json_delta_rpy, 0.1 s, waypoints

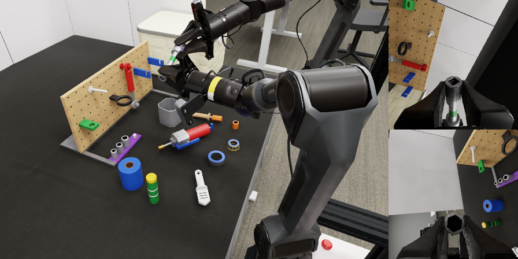R 349 -30 327, 60 73 -32, -12 -31 -94, 26. L 347 68 295, 98 -20 -4, 10 33 94, 22. Camera 50 620 639, 29 -71 -64, -93 -38 1

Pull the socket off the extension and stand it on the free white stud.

{"right": {"position": {"x": 8.6, "y": -11.4, "z": 7.8}, "rotation": {"roll": 0.2, "pitch": -1.4, "yaw": -2.8}, "grip": 0.00}, "left": {"position": {"x": 3.4, "y": 12.1, "z": -2.0}, "rotation": {"roll": -0.5, "pitch": 0.3, "yaw": 2.8}, "grip": 0.00}}
